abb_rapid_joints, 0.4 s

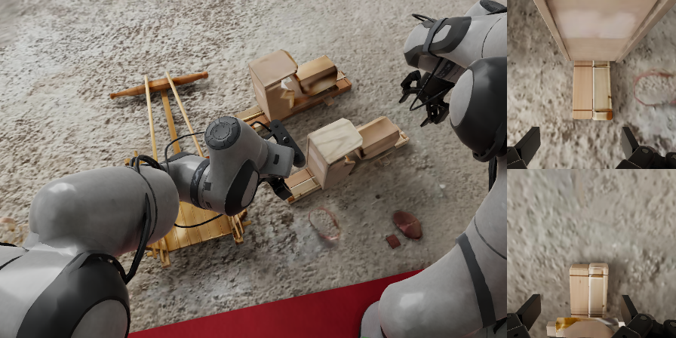R joints -26 23 -15 -117 16 134 34, 458 -660 113, 2 11 -99, -100 -7 -2, 88. L joints -14 35 -34 -114 7 161 39, 441 -225 102, 2 -40 -92, -100 -6 0, 88. Camera 83 15 972, 42 -20 -89, -42 -91 0
T_ROB_R: MoveAbsJ [-25.9,22.7,-14.6,-116.9,16.1,134.1,34.1], vmax, fine, tool0;
T_ROB_R: g_MoveTo 88.4;
T_ROB_L: MoveAbsJ [-13.8,35.4,-34.1,-114.4,7.2,161.5,39.4], vmax, fine, tool0;
T_ROB_L: g_MoveTo 88.0;

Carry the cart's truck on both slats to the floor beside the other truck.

T_ROB_R: MoveAbsJ [-24.2,22.1,-15.8,-117.0,14.6,133.0,37.0], vmax, fine, tool0;
T_ROB_R: g_MoveTo 88.3;
T_ROB_L: MoveAbsJ [-12.9,33.4,-35.1,-116.8,5.5,161.5,40.6], vmax, fine, tool0;
T_ROB_L: g_MoveTo 88.4;
